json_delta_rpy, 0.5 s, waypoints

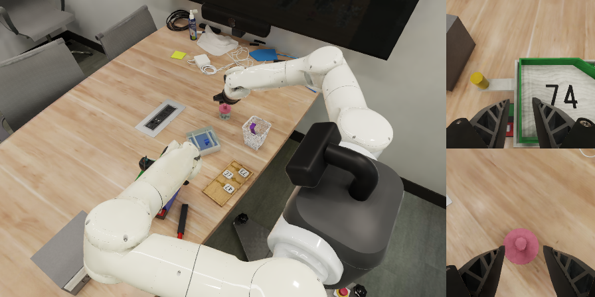R 537 -478 111, 42 -36 -83, -65 -76 1, 41. L 498 51 144, 54 13 -83, 24 -97 1, 26. Camera 31 322 956, 34 -52 -78, -83 -56 1

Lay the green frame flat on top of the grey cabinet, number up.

{"right": {"position": {"x": -0.6, "y": 2.4, "z": 38.8}, "rotation": {"roll": 0.2, "pitch": -0.4, "yaw": 0.1}, "grip": 0.47}, "left": {"position": {"x": 19.9, "y": 5.1, "z": -28.9}, "rotation": {"roll": 0.1, "pitch": 0.0, "yaw": 0.0}}}
